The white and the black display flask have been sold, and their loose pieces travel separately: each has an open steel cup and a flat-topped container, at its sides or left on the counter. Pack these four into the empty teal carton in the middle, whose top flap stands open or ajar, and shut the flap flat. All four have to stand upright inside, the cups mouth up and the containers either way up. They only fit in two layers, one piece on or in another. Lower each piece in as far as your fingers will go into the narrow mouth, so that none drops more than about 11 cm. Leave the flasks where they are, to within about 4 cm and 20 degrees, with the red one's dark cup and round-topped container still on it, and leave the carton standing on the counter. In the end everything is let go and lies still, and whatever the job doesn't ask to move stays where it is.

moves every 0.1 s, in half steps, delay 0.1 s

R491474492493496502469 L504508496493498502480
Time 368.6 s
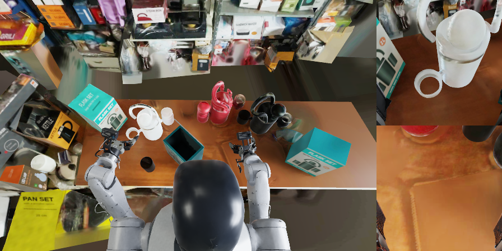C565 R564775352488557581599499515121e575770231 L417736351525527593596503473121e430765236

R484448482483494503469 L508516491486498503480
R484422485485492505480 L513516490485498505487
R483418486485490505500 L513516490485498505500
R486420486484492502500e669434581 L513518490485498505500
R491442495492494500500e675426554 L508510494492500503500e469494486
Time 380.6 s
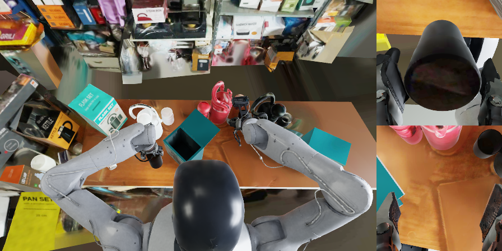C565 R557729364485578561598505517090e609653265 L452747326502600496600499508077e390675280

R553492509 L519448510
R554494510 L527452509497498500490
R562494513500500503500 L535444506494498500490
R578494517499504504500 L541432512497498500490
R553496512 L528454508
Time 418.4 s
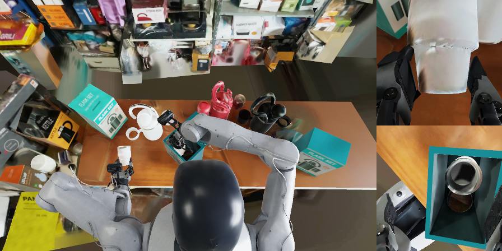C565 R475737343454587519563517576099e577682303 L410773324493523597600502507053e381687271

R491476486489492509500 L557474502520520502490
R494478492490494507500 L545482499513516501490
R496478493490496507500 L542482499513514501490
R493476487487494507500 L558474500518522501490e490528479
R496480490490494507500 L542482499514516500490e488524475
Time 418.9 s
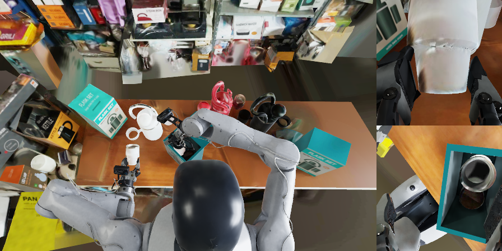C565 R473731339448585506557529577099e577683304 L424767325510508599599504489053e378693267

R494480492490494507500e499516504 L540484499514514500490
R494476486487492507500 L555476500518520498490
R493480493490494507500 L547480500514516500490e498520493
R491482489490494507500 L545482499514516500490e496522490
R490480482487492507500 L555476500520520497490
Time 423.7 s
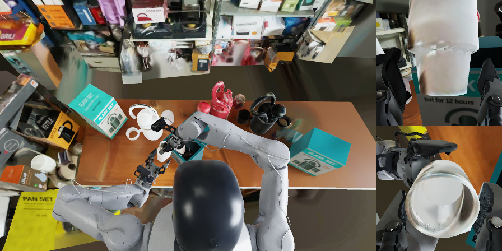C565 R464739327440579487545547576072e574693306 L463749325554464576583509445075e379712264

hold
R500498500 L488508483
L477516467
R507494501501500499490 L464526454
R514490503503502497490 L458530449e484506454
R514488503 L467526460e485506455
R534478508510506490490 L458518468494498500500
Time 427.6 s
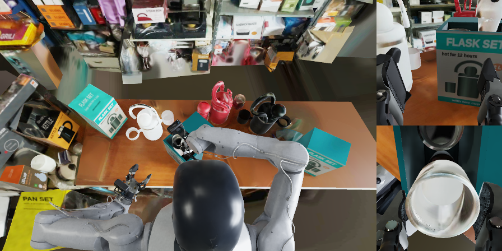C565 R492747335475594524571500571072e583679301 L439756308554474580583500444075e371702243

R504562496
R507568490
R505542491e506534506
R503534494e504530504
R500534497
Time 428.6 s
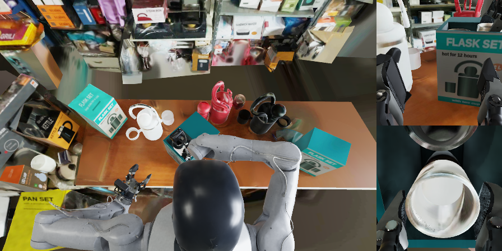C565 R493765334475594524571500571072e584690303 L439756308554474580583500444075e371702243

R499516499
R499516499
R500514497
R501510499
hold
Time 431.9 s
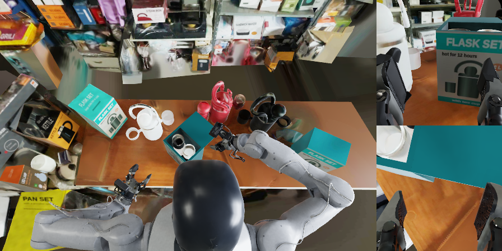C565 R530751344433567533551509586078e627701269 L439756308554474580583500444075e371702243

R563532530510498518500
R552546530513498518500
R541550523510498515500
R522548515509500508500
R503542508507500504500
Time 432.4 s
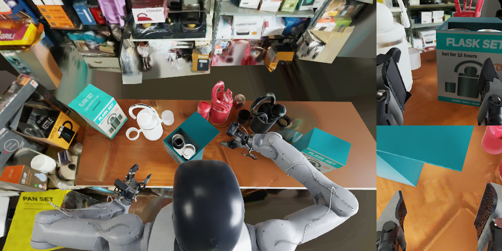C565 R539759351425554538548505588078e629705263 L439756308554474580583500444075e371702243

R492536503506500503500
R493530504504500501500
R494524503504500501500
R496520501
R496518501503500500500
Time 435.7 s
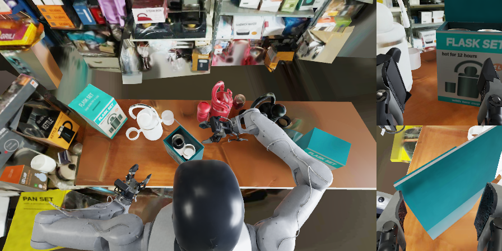C565 R502731338406530482481499598077e610698289 L439756308554474580583500444075e371702243

R458520451500476500500e446412534
R458532454501476499500
R458536457499480499500
R461540460497480503500
R465548464497478503500
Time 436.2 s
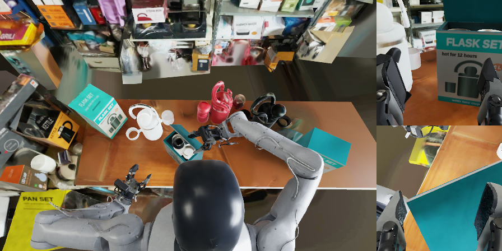C565 R493736328410528467465498594077e600689296 L439756308554474580583500444075e371702243

R470550468497480500500e444506529
R480534478497488500500
R487530485499488501500
R490528490499488501500
R488528489497488500500
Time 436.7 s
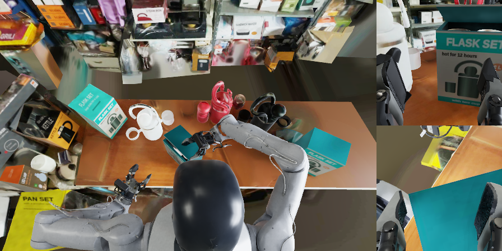C565 R488745323415526455453499588077e590691301 L439756308554474580583500444075e371702243

R491524492497490500500
R493522493500492500500
R494518494500494500500
R494514494499494501500e470494508
R494514494e465488508
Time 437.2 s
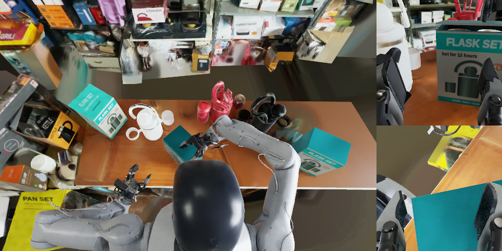C565 R486749321418523448447499585077e583692304 L439756308554474580583500444075e371702243

R497520494500494497500
R499510496
R499506499
Re487488502
Re487488502
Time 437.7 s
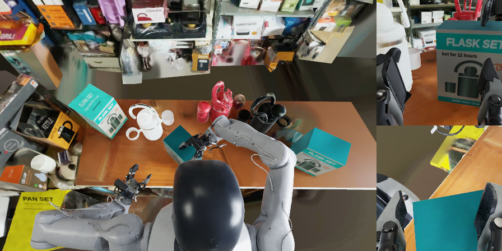C565 R486751321419523447445499583077e579691305 L439756308554474580583500444075e371702243

hold
hold
hold
hold
hold
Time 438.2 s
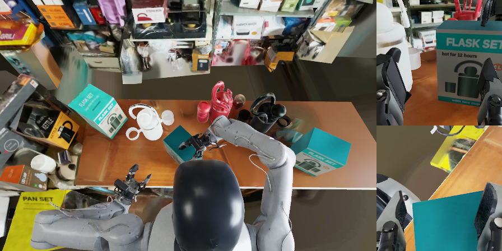C565 R486751321419523446445499583077e578690305 L439756308554474580583500444075e371702243

hold
hold
hold
R501478501500500500540
R501454501500500500540
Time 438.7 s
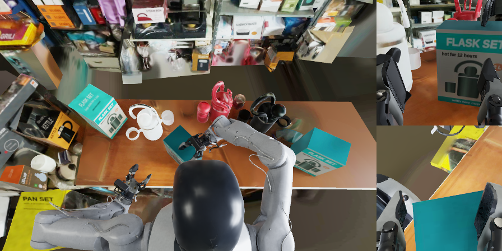C565 R486751321419525446444500583089e579687304 L439756308554474580583500444075e371702243

R510420510503508500530
R517404517504516499511e521402470
R532400525506522494500e525386457
R542408529507526490500
R527440518506518494500
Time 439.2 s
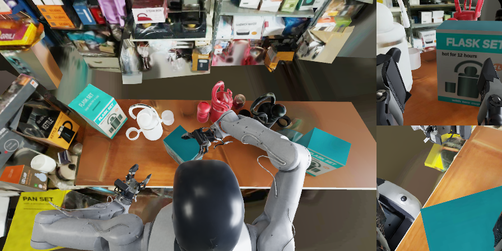C565 R493730326413531461459500591119e583671298 L439756308554474580583500444075e371702243

R509472505503506500500
R497492497
R496492499
R496492499
R496492499
R497494500
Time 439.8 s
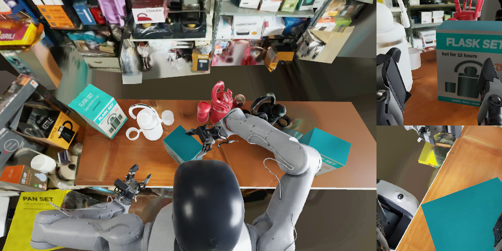C565 R493729326413531462460499592119e585666295 L439756308554474580583500444075e371702243

R497496500
hold
hold
hold
hold
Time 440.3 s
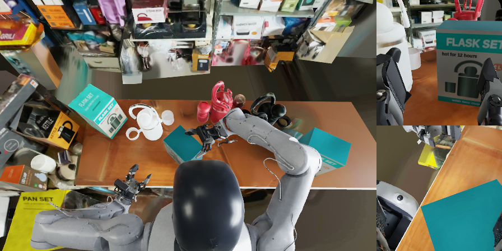C565 R493728326413531462460499592119e585666295 L439756308554474580583500444075e371702243

hold
hold
hold
hold
hold
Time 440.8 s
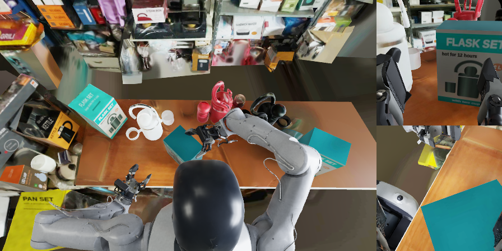C565 R493728326413530462460499592119e585666295 L439756308554474580583500444075e371702243

hold
hold
hold
hold
hold
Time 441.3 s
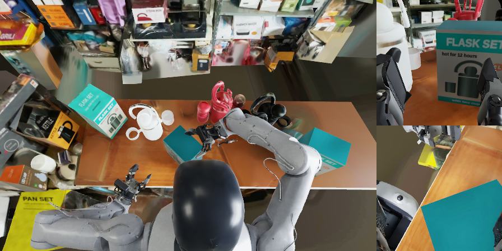C565 R493728326413530462460499592119e585666295 L439756308554474580583500444075e371702243

done
